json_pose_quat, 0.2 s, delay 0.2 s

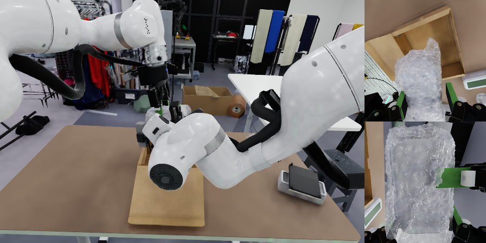R 530 0 252, 99 -7 -13, 15 19 97, 80. L 551 58 260, -15 -18 -97, 96 -27 -9, 65. Camera -104 6 588, 87 -2 -48, 0 -100 5
{"right": {"position": [0.530, 0.000, 0.252], "rotation": [0.524, 0.496, 0.567, 0.398], "gripper": 0.080}, "left": {"position": [0.551, 0.058, 0.260], "rotation": [0.029, 0.790, 0.602, -0.115], "gripper": 0.065}}

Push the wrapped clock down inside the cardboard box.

{"right": {"position": [0.530, 0.000, 0.253], "rotation": [0.523, 0.495, 0.567, 0.399], "gripper": 0.040}, "left": {"position": [0.551, 0.059, 0.259], "rotation": [0.029, 0.790, 0.601, -0.114], "gripper": 0.011}}
